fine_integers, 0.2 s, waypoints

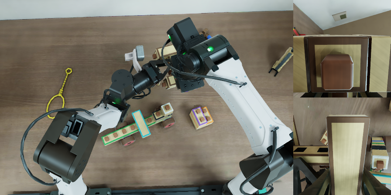R 338 -78 230, 24 10 -97, -93 -27 -26, 31. L 402 -54 199, 53 -85 1, -22 -13 97, 31. Camera 29 31 896, 35 -1 -94, -3 -100 0
33832,-7845,22989,-23279,17415,-1883,3055,40180,-5432,19880,15776,2381,6401,3111

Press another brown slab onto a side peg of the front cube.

34374,-7684,22097,-23422,17548,-1772,0,40194,-5423,19873,15778,2389,6410,0
